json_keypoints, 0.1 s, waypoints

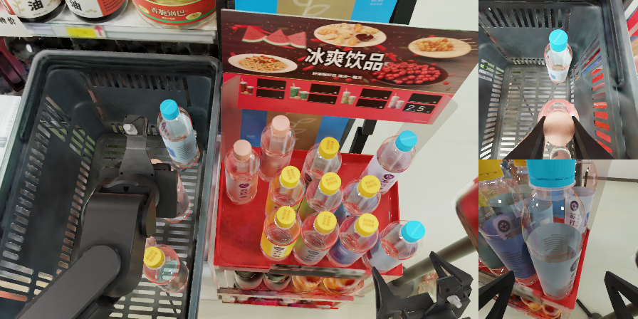R 378 -226 111, 94 1 -34, 1 -100 -1, 99. L 590 131 225, 61 -22 -76, -30 -95 4, 28. Camera 309 70 870, 39 -10 -92, -24 -97 0
{"right": {"points": [264.9, -227.4, 151.6, 377.4, -166.6, 111.5, 378.2, -285.7, 110.3]}, "left": {"points": [517.0, 157.7, 316.8, 582.5, 108.5, 226.0, 597.0, 153.7, 224.3]}}

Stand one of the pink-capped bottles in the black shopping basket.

{"right": {"points": [264.9, -227.4, 151.7, 377.4, -166.7, 111.6, 378.2, -285.6, 110.4]}, "left": {"points": [520.0, 162.2, 304.8, 590.1, 127.1, 213.4, 595.9, 146.3, 212.7]}}
